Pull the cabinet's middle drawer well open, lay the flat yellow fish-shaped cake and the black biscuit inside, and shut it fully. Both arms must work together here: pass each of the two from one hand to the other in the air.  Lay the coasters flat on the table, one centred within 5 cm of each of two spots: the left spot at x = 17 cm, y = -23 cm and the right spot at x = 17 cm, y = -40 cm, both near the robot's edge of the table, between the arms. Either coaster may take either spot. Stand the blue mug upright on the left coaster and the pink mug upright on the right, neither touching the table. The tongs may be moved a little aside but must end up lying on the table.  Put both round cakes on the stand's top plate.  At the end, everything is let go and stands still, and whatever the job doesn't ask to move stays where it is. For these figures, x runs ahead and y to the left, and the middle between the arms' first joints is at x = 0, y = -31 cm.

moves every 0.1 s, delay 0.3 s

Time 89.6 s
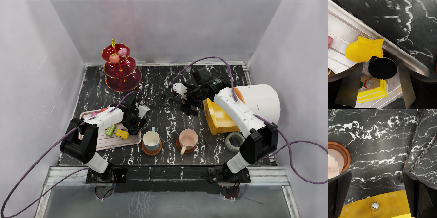C560 R518695366440578517510486599086 L448740353517597519574500433059

R466468489498486540500 L499500498
R467465489498486540500 L499500498
R469462489499486541500 L499500498
R471461488499486540500 L499500498
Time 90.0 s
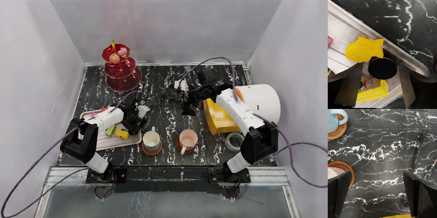C560 R512695367421560510508493599086 L448740353517597518574500433059

R478463488501487532500 L499500499
R481460488502487530500 L499499499
R484461488503487529500
R487467486502487527500
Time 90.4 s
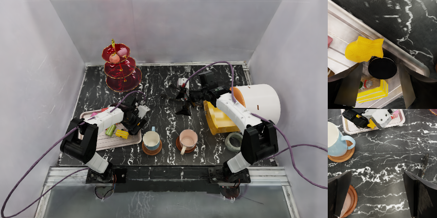C560 R505694368407537506507501600086 L448740353517597518574500433059

R492470485503488521500
R493469486505487520500
R493473486504487519500
R493481485502487519500
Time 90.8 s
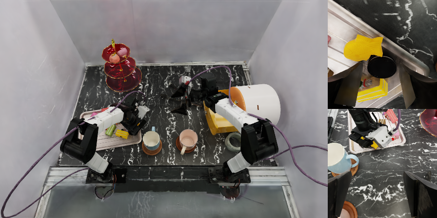C560 R500689368402518504504504600086 L448740353517597517574499433059

R494486486502488517500
R498487485503489512500
R501486483506490508500
R503488482507491504500
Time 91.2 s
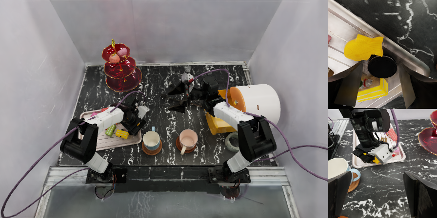C560 R497685369400502501501506600086 L447740353516597517574500433059

R503494483506491502500
R503500484504492500500
R504502484504492499500
R503504486503493499500
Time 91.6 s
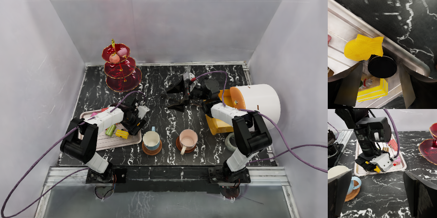C560 R497681369400494499498504600086 L448740353516597517574500433059

R503503489502494499500
R502500493502497499500
R501499497
hold
